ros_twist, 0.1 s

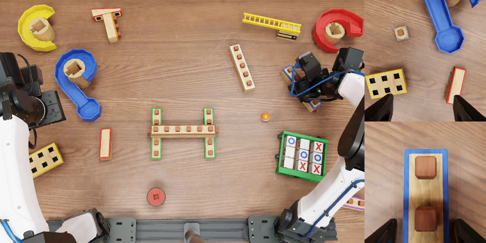R 434 -346 20, 42 25 -87, 51 -86 0, 51. L 272 345 221, 30 8 -95, 30 -95 1, 53. Camera 26 42 910, 31 -2 -95, -1 -100 2

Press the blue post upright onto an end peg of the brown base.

right_twist: {linear: {x: 0.000, y: 0.000, z: 0.000}, angular: {x: 0.00, y: 0.00, z: 0.00}}
right_gripper: {position: 0.048}
left_twist: {linear: {x: 0.000, y: 0.000, z: 0.000}, angular: {x: 0.00, y: 0.00, z: 0.00}}
left_gripper: {position: 0.054}
